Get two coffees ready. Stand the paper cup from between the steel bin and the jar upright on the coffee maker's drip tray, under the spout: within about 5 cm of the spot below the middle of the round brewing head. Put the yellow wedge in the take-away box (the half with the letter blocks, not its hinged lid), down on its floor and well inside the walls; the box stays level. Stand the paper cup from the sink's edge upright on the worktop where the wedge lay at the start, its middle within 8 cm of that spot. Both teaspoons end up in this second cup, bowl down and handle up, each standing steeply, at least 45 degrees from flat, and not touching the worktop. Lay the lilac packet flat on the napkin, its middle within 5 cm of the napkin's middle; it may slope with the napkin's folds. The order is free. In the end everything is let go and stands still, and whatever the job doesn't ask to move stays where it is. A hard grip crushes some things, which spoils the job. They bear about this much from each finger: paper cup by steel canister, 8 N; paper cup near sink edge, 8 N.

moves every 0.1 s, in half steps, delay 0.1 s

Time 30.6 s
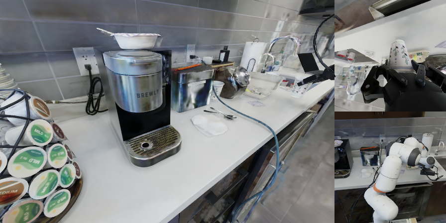C528 R703561451478569569405501469081e685455317

R456492442502480505500
R472492454502486505500
R470490453503486504500
R464490452503484504500
R455490448503482504500
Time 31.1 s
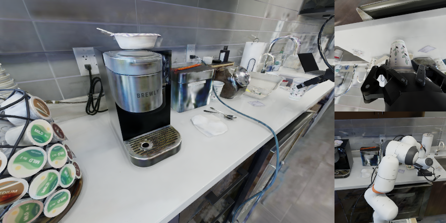C528 R691561440468570564411500455081e683450310

R471490460503488504500
R470488458503488504500
R464488457504484504500
R456488451504482504500
R471488465504488504500
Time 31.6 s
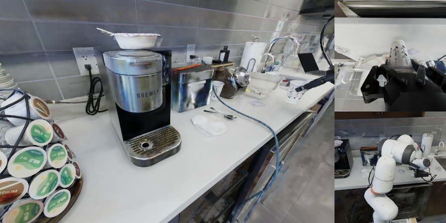C528 R679562430458570558419500441081e680446304

R471492465503488504500
R470496467503486504500
R467500468503486504500
R483498480503492504500
R496508494
